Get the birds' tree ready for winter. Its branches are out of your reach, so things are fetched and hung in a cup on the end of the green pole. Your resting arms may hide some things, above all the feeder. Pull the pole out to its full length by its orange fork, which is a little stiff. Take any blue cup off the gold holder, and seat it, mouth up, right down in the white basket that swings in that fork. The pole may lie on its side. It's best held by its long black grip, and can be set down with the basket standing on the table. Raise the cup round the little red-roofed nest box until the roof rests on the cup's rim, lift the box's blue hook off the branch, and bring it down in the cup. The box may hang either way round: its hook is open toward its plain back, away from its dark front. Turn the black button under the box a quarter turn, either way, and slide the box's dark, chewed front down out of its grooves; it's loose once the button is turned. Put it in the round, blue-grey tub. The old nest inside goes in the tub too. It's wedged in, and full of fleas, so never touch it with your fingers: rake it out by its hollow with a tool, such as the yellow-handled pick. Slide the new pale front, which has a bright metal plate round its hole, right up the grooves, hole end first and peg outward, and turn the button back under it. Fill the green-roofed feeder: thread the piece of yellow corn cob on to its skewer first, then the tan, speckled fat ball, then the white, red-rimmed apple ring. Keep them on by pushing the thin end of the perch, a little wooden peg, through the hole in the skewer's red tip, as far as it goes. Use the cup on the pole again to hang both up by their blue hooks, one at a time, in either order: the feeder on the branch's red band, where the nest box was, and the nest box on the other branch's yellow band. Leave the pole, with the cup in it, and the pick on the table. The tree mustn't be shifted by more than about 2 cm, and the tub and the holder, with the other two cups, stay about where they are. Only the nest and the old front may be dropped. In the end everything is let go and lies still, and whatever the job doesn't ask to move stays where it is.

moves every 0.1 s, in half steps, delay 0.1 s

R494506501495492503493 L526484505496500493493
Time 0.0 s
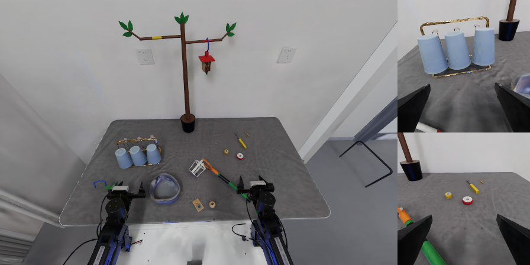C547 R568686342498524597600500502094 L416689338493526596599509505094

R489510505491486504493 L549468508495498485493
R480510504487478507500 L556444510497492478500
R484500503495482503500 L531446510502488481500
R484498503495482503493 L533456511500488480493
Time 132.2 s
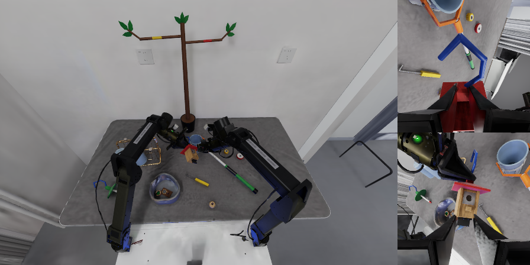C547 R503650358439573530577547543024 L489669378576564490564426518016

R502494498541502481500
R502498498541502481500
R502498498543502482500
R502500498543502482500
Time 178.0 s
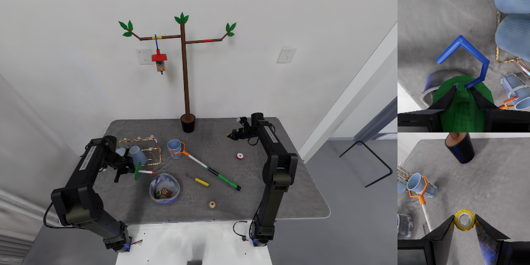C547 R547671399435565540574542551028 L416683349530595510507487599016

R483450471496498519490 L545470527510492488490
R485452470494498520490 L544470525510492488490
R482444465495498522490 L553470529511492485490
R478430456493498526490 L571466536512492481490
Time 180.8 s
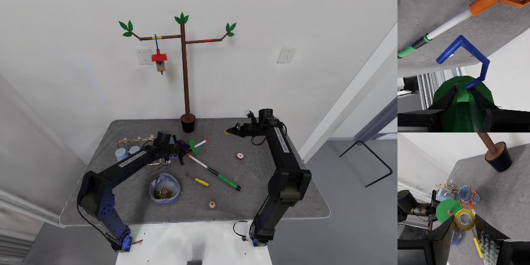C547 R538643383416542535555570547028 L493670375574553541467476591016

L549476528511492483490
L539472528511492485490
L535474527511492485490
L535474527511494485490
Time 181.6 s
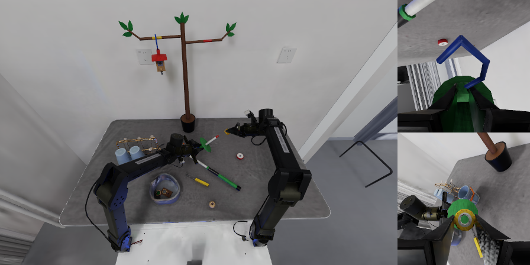C547 R538643383416542535555570547028 L507673381578542547459477588016

L516470519510496492490
L518470518510496492490
L516470519508496490490
L510470516508496492490
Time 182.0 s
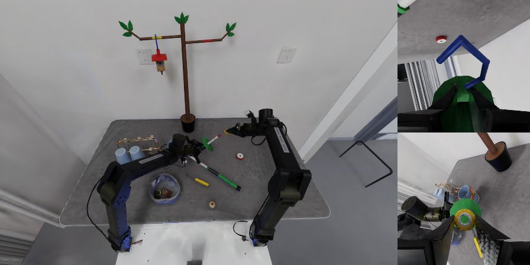C547 R538643383416542535555570547028 L510673382578540548458477588016

L505470513509496494490
L503470512509496494490
L503472512507498494490
L503472512507498494490
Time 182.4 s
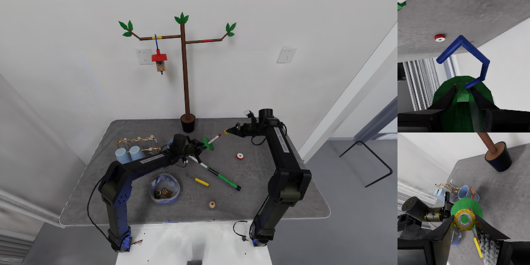C547 R538643383416542535555570547028 L511672382578539549457477587016

L502474510507498496490
L500478508505498497490
L499486506
L501490504
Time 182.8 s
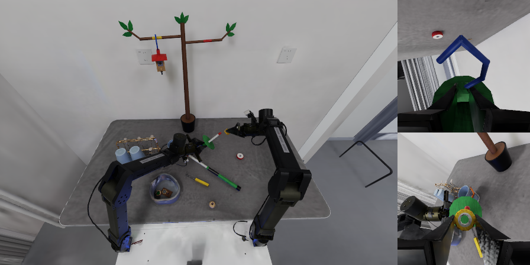C547 R538643383416542535555570547028 L511670383578537550456476587016

L500492502
hold
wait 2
R490500512
R482500529498502502490
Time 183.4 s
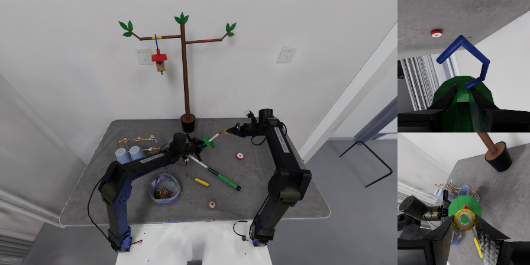C547 R538643383416542535555570547028 L512669384579536550456476586016

R475508528
R476512522
R479516509
R482522502
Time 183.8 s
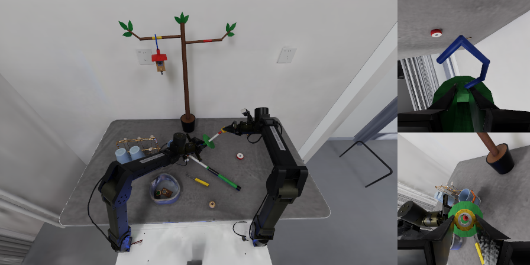C547 R534644387416541535553571546028 L512669384579536550456476586016

R477526499
R471526498
R464534494
R462536494
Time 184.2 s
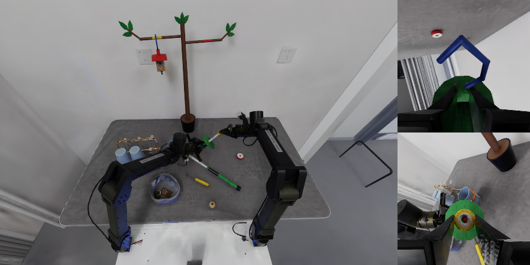C547 R529650386416542534554571546028 L512670383579536550456476586016

R477522499
R480518500
R479520498
R477522499
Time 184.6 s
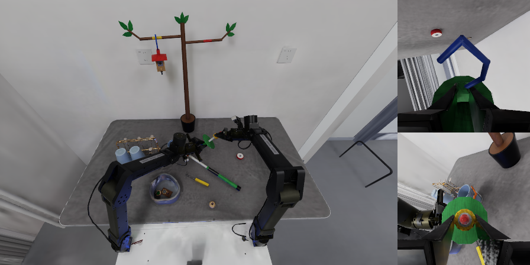C547 R524654385416541534554571546028 L512669384579536550456476586016

R486514501
R490510502
R490510500
R488512501
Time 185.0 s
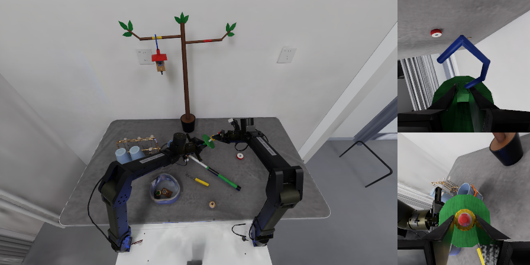C547 R521657384416542534554571546028 L512669384579536550456476586016

R488512501
R490512500
R490512500
R492508502
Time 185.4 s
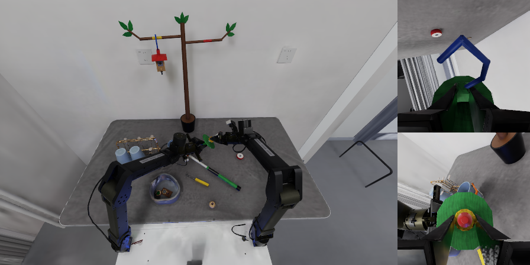C547 R519659383416542534554571546028 L512669384579536550456476586016

R495506503
R499502504
hold
hold
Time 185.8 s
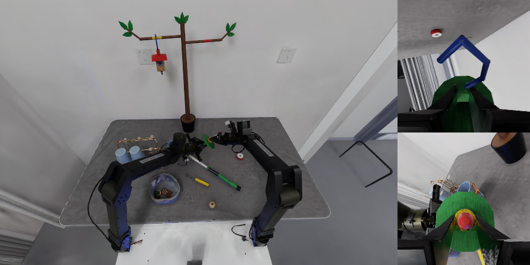C547 R518660383416542535554571546028 L512669384579536550456476586016

hold
hold
hold
hold
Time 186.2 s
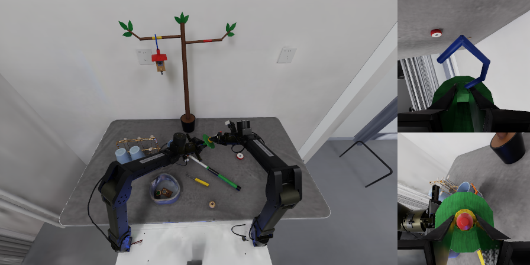C547 R518660384416542535554570546028 L512669384578536551456476586016

hold
R500500500500502500524
R502500500500502500524
R500500500500500500520
hold
